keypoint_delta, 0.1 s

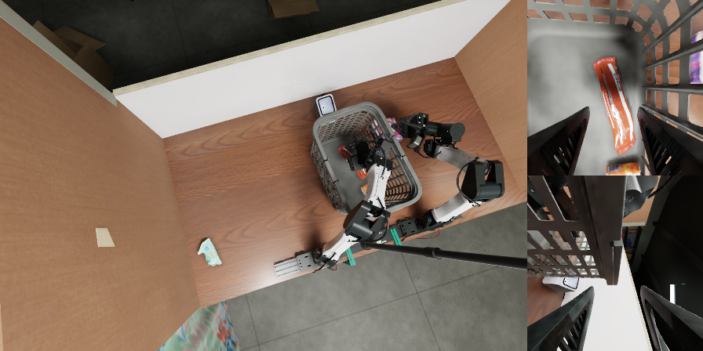R 545 914 427, -99 -8 14, 8 -100 0, 57. L 430 1094 333, -6 91 40, 94 -8 33, 64. Camera 1190, 0 97 22, 100 0 0

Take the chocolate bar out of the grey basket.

R500500500500505500500496500 L503530506509507480514507491
